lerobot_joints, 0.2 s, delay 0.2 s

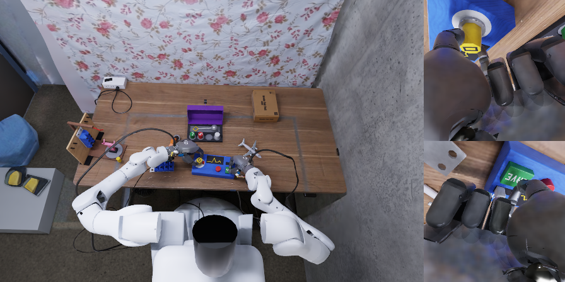R joints -73 -47 -26 -145 -46 -48 37, 381 -101 72, -8 30 -95, -95 27 16, 0, tips -48 -160 222, -50 -164 224, -21 -142 134, -1 -145 130, 17 -146 120. L joints 37 61 48 -107 22 -17 -10, 427 58 69, -12 -25 -96, 88 -48 2, 26, tips -74 150 215, -76 188 216, -35 150 115, -16 152 116, 7 158 113. Camera -142 16 1306, 49 -2 -87, 0 -100 2
{"right_j1.pos": -72.7, "right_j2.pos": -46.8, "right_j3.pos": -25.8, "right_j4.pos": -145.1, "right_j5.pos": -45.9, "right_j6.pos": -47.9, "right_j7.pos": 36.7, "right_grip.pos": 0, "right_thumb_x.pos": -48.1, "right_thumb_y.pos": -159.8, "right_thumb_z.pos": 222.1, "right_index_x.pos": -50.5, "right_index_y.pos": -163.6, "right_index_z.pos": 223.7, "right_middle_x.pos": -20.5, "right_middle_y.pos": -141.7, "right_middle_z.pos": 133.6, "right_ring_x.pos": -0.7, "right_ring_y.pos": -144.8, "right_ring_z.pos": 129.9, "right_little_x.pos": 17.2, "right_little_y.pos": -145.5, "right_little_z.pos": 119.6, "left_j1.pos": 37.1, "left_j2.pos": 60.7, "left_j3.pos": 47.6, "left_j4.pos": -106.8, "left_j5.pos": 22.0, "left_j6.pos": -17.1, "left_j7.pos": -10.4, "left_grip.pos": 27, "left_thumb_x.pos": -74.3, "left_thumb_y.pos": 150.3, "left_thumb_z.pos": 214.7, "left_index_x.pos": -76.5, "left_index_y.pos": 187.8, "left_index_z.pos": 216.3, "left_middle_x.pos": -35.4, "left_middle_y.pos": 149.9, "left_middle_z.pos": 115.0, "left_ring_x.pos": -15.6, "left_ring_y.pos": 151.7, "left_ring_z.pos": 115.9, "left_little_x.pos": 7.3, "left_little_y.pos": 157.7, "left_little_z.pos": 113.4}

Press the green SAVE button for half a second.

{"right_j1.pos": -73.0, "right_j2.pos": -46.0, "right_j3.pos": -26.4, "right_j4.pos": -142.6, "right_j5.pos": -45.2, "right_j6.pos": -46.3, "right_j7.pos": 34.6, "right_grip.pos": 0, "right_thumb_x.pos": -48.3, "right_thumb_y.pos": -159.5, "right_thumb_z.pos": 222.3, "right_index_x.pos": -50.4, "right_index_y.pos": -163.5, "right_index_z.pos": 223.6, "right_middle_x.pos": -20.6, "right_middle_y.pos": -141.7, "right_middle_z.pos": 133.6, "right_ring_x.pos": -0.7, "right_ring_y.pos": -144.8, "right_ring_z.pos": 129.9, "right_little_x.pos": 17.2, "right_little_y.pos": -145.5, "right_little_z.pos": 119.5, "left_j1.pos": 37.2, "left_j2.pos": 60.5, "left_j3.pos": 47.8, "left_j4.pos": -106.4, "left_j5.pos": 22.3, "left_j6.pos": -17.2, "left_j7.pos": -10.1, "left_grip.pos": 0, "left_thumb_x.pos": -74.4, "left_thumb_y.pos": 150.1, "left_thumb_z.pos": 214.7, "left_index_x.pos": -76.5, "left_index_y.pos": 187.8, "left_index_z.pos": 216.3, "left_middle_x.pos": -35.4, "left_middle_y.pos": 149.9, "left_middle_z.pos": 115.0, "left_ring_x.pos": -15.6, "left_ring_y.pos": 151.7, "left_ring_z.pos": 115.9, "left_little_x.pos": 7.3, "left_little_y.pos": 157.7, "left_little_z.pos": 113.4}
